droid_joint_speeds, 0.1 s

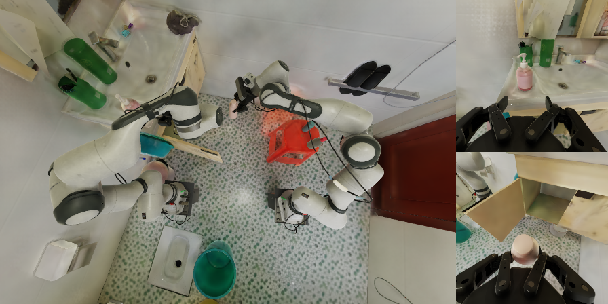R joints 149 -49 -103 -99 -12 128 -66, 544 23 742, -16 62 -76, 97 25 0, 53. L joints -81 -21 32 -126 65 64 -124, 409 375 920, 25 89 -37, 96 -27 0, 89. Camera 72 -1 1550, 23 5 -97, 7 -100 -3

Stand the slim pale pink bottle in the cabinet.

[0.00, 0.00, 0.00, 0.00, 0.00, 0.00, 0.00, 0.86, -0.13, 0.18, -0.04, 0.00, -0.05, 0.21, -0.04, 0.00]
